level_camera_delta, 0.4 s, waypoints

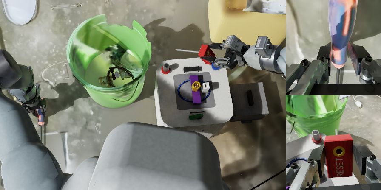R 207 1070 514, -74 57 35, 38 -8 92, 40. L -422 1432 397, 1 98 -19, 99 1 10, 26. Camera 1450, 0 95 32, 100 0 0

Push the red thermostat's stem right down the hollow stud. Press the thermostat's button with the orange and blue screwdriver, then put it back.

R483471473489479455460 L500500500500500500474
